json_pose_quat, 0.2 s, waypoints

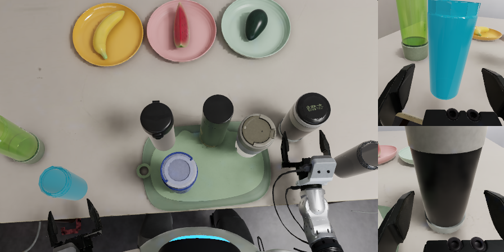R 290 -263 80, 100 3 -4, 3 -100 -1, 82. L 119 286 88, 95 31 3, 31 -95 -1, 82. Camera 76 16 939, 27 0 -96, -1 -100 0
{"right": {"position": [0.290, -0.263, 0.080], "rotation": [0.015, -0.720, -0.009, -0.694], "gripper": 0.082}, "left": {"position": [0.119, 0.286, 0.088], "rotation": [0.117, -0.689, -0.107, -0.707], "gripper": 0.082}}

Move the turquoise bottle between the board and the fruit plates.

{"right": {"position": [0.262, -0.263, 0.095], "rotation": [0.015, -0.711, -0.015, -0.703]}, "left": {"position": [0.120, 0.289, 0.086], "rotation": [0.110, -0.697, -0.109, -0.700]}}
